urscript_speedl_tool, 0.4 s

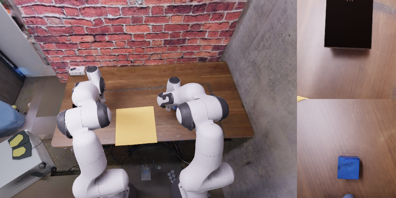R 141 1167 689, 0 100 0, 30 0 96, 78. L -373 1092 726, 0 100 0, -30 0 95, 76. Camera 1238, -2 85 53, 100 3 0

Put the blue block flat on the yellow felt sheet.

speedl(in_tool([0.030, 0.001, 0.065, 0.01, 0.00, 0.04]), a=5) # right
rq_move(0) # right
speedl(in_tool([0.000, 0.000, 0.000, 0.00, 0.00, 0.00]), a=5) # left
rq_move(1) # left
